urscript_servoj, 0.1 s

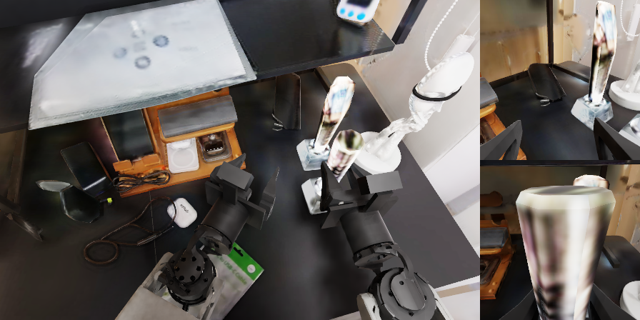R joints 26 -2 9 113 3 -1 1, 486 -122 143, 98 17 -7, 17 -99 1, 37. L joints -15 14 -24 -106 7 0 3, 497 7 124, 87 -49 -7, -49 -87 1, 62. Camera 241 43 562, 53 -1 -85, -1 -100 0
servoj([0.4484, -0.0341, 0.1577, 1.9750, 0.0442, -0.0203, 0.0209]) # right
rq_move(152) # right
servoj([-0.2643, 0.2461, -0.4148, -1.8510, 0.1145, 0.0034, 0.0464]) # left
rq_move(78) # left

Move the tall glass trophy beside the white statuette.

servoj([0.3619, -0.0101, 0.2485, 1.9066, 0.0681, -0.0469, -0.0692]) # right
rq_move(255) # right
servoj([-0.3806, 0.2991, -0.3413, -1.9447, 0.1372, 0.0073, 0.0093]) # left
rq_move(77) # left
